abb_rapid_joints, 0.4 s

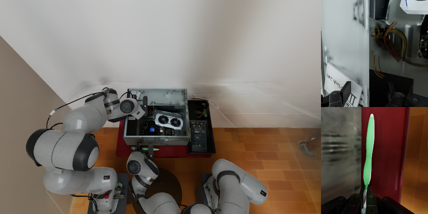R joints -36 -56 118 -132 49 157 139, 229 153 30, 49 2 -87, -87 -1 -49, 7. L joints 3 -4 -17 -150 57 171 20, 500 190 158, 50 1 -87, -87 1 -50, 66. Camera -89 17 1222, 48 0 -88, 0 -100 0
T_ROB_R: MoveAbsJ [-35.5,-55.8,117.8,-131.6,48.8,156.6,138.6], vmax, fine, tool0;
T_ROB_R: g_MoveTo 6.8;
T_ROB_L: MoveAbsJ [3.3,-3.8,-17.1,-149.8,57.5,171.5,20.3], vmax, fine, tool0;
T_ROB_L: g_MoveTo 66.1;

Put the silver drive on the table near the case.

T_ROB_R: MoveAbsJ [-21.0,-53.7,102.8,-138.3,45.4,147.4,139.4], vmax, fine, tool0;
T_ROB_R: g_MoveTo 0.0;
T_ROB_L: MoveAbsJ [3.2,0.9,-20.5,-144.6,62.1,166.0,8.1], vmax, fine, tool0;
T_ROB_L: g_MoveTo 66.5;
